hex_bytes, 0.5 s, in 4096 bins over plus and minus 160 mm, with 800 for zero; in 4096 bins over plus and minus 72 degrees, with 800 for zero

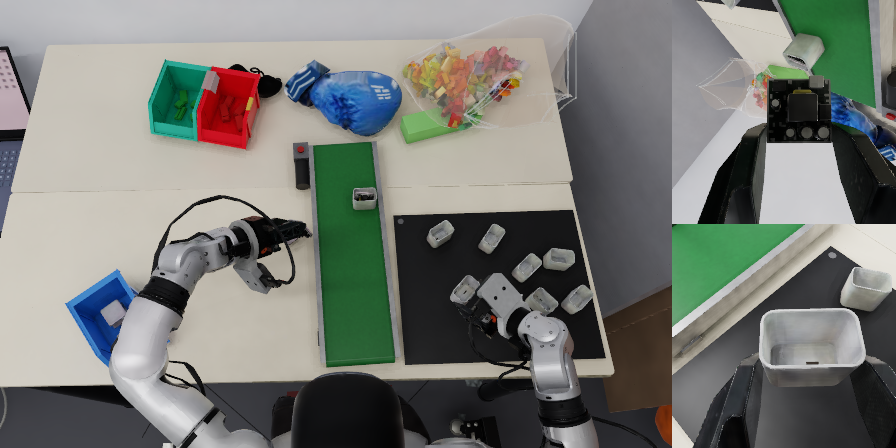R 219 896 241, -55 60 58, 69 -5 72, 46. L -80 831 345, 70 53 48, -71 60 38, 35. Camera 1008, -1 92 39, 100 1 0

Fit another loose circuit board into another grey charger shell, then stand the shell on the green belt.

C62558C8E9FD7896209DB90962C819A27892C4AB9F
